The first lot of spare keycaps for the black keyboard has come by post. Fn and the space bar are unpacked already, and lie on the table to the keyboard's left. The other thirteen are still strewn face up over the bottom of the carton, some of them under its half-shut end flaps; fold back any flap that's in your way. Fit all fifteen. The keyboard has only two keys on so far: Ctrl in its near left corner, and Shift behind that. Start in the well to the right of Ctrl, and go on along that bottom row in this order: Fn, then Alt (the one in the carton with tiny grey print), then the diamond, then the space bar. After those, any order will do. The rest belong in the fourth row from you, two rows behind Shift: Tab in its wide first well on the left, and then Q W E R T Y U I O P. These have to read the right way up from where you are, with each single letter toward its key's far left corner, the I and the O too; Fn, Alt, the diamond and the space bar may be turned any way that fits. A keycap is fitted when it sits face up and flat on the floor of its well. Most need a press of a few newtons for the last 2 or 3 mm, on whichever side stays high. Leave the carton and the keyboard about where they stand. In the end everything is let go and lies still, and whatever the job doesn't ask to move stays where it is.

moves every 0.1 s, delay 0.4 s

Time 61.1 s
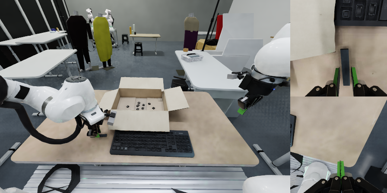C537 R612594344500600500594500534000e598517226 L434640344500600500506500400025e387508259

hold
hold
hold
L500500500500499500475
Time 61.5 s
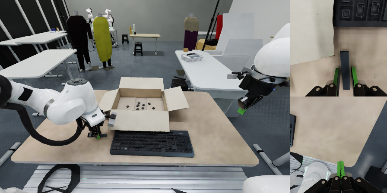C537 R612594344500600500594500534000e598517226 L435643344500600500506500400025e388508261

L500501500500499500475
L500500500500500500478
L500500500500500500486
L500500500500500500486
L500500500500500500486
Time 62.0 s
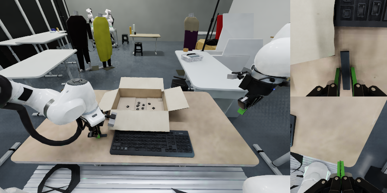C537 R612594344500600500594500534000e598517226 L434643344500600500507500400018e388508261

L502478499
L504456499
L516456493
L527477487500501500490
L532495488
L531496490500501500490
